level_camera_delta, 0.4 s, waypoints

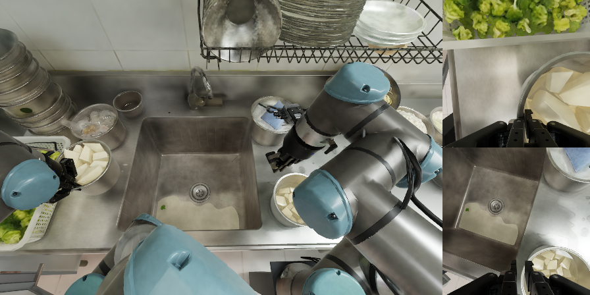R 169 509 247, -14 99 1, 95 13 28, 15. L -437 594 216, -1 100 8, 7 -8 99, 4. Camera 746, 1 85 52, 100 -1 0

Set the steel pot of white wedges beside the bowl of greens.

R496498502501498500499 L501495500500500500496
